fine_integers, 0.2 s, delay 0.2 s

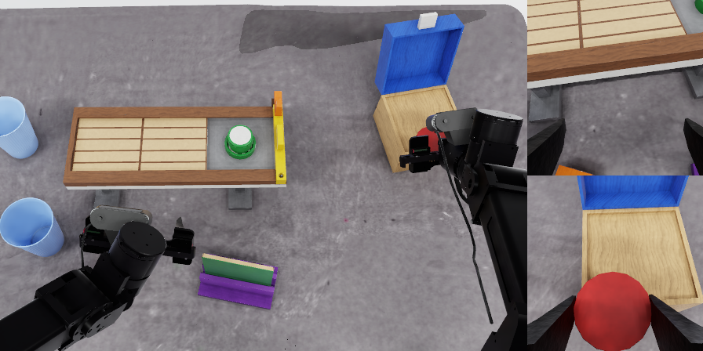R 419 -365 137, 71 6 -70, 9 -100 1, 56. L 298 121 122, 77 -13 -62, -19 -98 -2, 87. Camera -13 -14 928, 43 -6 -90, -6 -100 4
41938,-36542,13748,-28730,-1350,-12020,5561,29833,12113,12204,27616,-2723,13309,8704

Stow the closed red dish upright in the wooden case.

49368,-38962,12134,-28465,-2174,-11722,4210,26013,23726,9416,27912,3776,17014,8776
